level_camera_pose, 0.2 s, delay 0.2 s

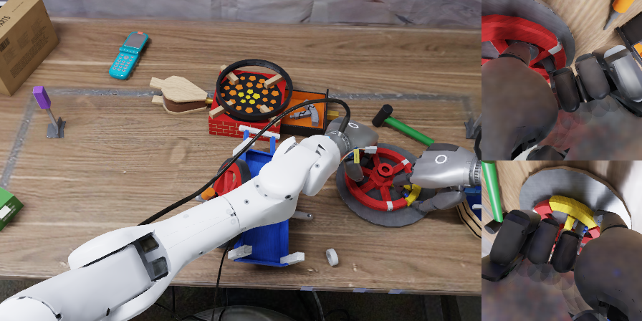R 351 828 469, -5 100 6, 57 8 -82, 13, tips -48 -149 236, -46 -170 235, -21 -141 139, -5 -146 136, 10 -155 126. L 265 829 542, 19 98 2, 31 -7 95, 10, tips -41 153 223, -43 172 223, -19 147 133, 3 148 132, 18 156 121. Camera 848, 1 83 56, 100 -1 0
R588707367495600506557508418013t500500500i500500500m500500500r500500500l500500500 L566707385519598502531493595010t500500500i500500500m500500500r500500500l500500500

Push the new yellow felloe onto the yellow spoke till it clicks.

R586707369495600506557508418000 L567707384519598501532493595000
